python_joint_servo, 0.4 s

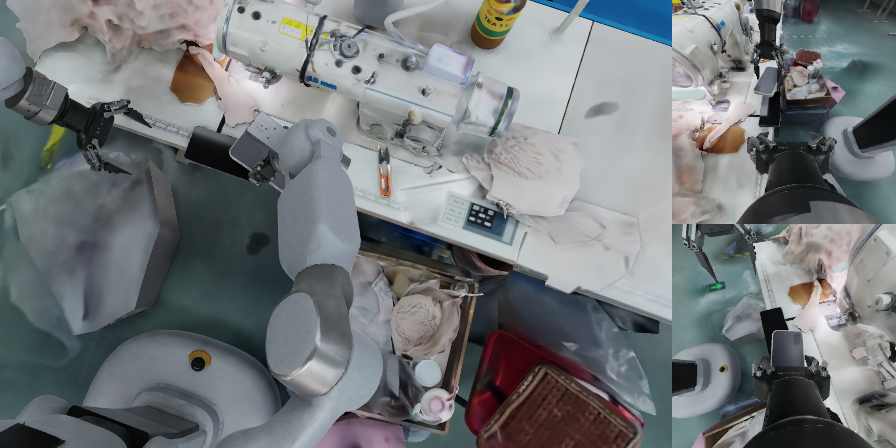R joints 33 73 -112 60 81 -15 -41, 621 -85 59, 10 40 -91, 97 -26 -1, 77. L joints -16 -42 74 -72 -45 10 60, 545 133 98, -1 -60 -80, -100 1 1, 96. Camera 381 -317 1211, 14 5 -99, 33 -94 0
right.servo_j([0.576, 1.282, -1.955, 1.049, 1.414, -0.262, -0.718])
right.gripper.move(0.077)
left.servo_j([-0.286, -0.741, 1.291, -1.251, -0.784, 0.172, 1.047])
left.gripper.move(0.096)

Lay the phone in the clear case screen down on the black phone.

right.servo_j([0.544, 1.315, -1.902, 0.984, 1.292, -0.206, -0.825])
right.gripper.move(0.037)
left.servo_j([-0.320, -0.628, 1.290, -1.324, -0.765, 0.157, 1.091])
left.gripper.move(0.097)
